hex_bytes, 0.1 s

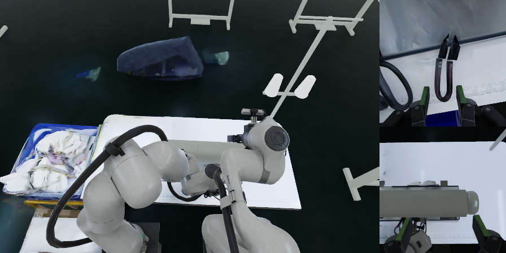R 247 798 450, 0 87 49, 100 1 0, 90. L 119 1181 319, 1 100 0, 98 -1 -20, 45. Camera 1197, 2 84 54, 100 -2 0

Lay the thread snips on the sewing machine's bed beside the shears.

8008008008008008000108187FB80380E8C281A80F
